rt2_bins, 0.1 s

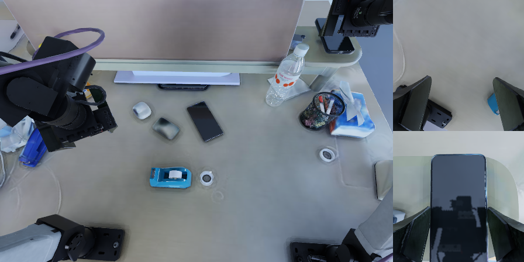R 605 -373 184, 81 -1 -59, -2 -100 0, 77. L 239 296 153, 33 33 -88, 53 -84 -12, 87. Camera 55 5 554, 46 6 -89, 6 -100 -3

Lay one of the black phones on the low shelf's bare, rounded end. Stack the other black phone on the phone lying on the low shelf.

0 128 128 128 128 128 128 64 127 132 129 127 128 127 0
